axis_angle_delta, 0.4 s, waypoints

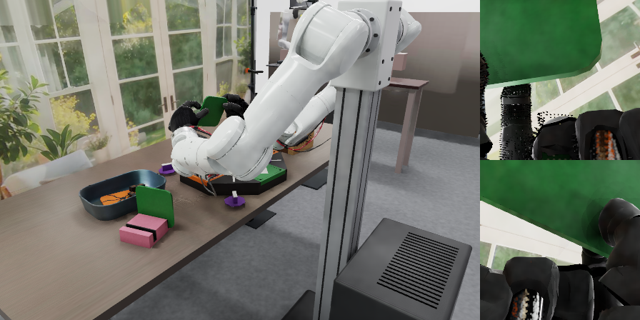R 474 -8 262, 12 85 51, -97 22 -14, 2, tips 3 -147 187, 8 -142 176, 0 -131 118, 8 -123 102, 20 -127 101. L 487 87 253, -17 -95 25, 98 -15 12, 22, tips -27 145 189, -12 164 182, -19 132 96, -3 134 89, 8 132 78. Camera -325 938 550, 56 -73 -38, -79 -61 0

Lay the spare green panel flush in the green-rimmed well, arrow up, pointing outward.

right position: 0.0 0.0 0.0; rotation: 0.97 0.23 0.09 0.1; gripper: 0.0; thumb: -0.1 0.0 0.0; index: 0.0 -0.1 0.1; ring: 0.0 0.0 0.0; little: 0.0 0.0 0.0
left position: 0.0 -0.9 -0.3; rotation: 0.37 0.91 0.18 0.2; gripper: 2.4; thumb: 0.1 0.1 0.0; index: 0.0 0.0 0.0; middle: 0.0 0.0 0.0
